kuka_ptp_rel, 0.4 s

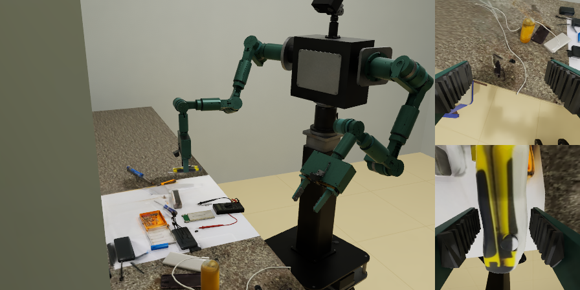R joints -54 96 130 -66 -25 93 8, 563 -340 97, -1 0 -100, -43 -90 0, 51. L joints 58 79 -88 -97 0 84 -16, 617 459 266, 73 -1 -68, 0 -100 1, 80. Torso joints 45. Base. Camera 1546 1234 886, -56 -75 -34, -80 60 0

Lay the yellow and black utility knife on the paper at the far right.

R: GRIP(11.1)
SET_base({forward 20.1, left -2.9, turn_left 0.57})
